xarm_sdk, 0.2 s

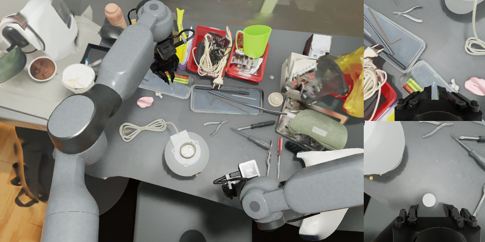R 265 -103 49, 13 5 -99, 34 -94 0, 52. L 595 120 44, -21 -14 -97, -55 84 0, 13. Camera 230 60 1003, 23 1 -97, 5 -100 0
right.set_servo_cartesian([265.4, -102.9, 48.8, -179.8, -8.0, 20.1])
right.set_gripper_position(491)
left.set_servo_cartesian([595.0, 119.8, 44.1, -179.8, -14.9, -146.9])
left.set_gripper_position(128)

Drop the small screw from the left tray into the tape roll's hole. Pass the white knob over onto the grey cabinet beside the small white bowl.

right.set_servo_cartesian([265.5, -103.0, 48.7, -179.8, -8.0, 20.0])
right.set_gripper_position(479)
left.set_servo_cartesian([599.0, 119.9, 42.8, -179.5, -14.9, -146.6])
left.set_gripper_position(135)
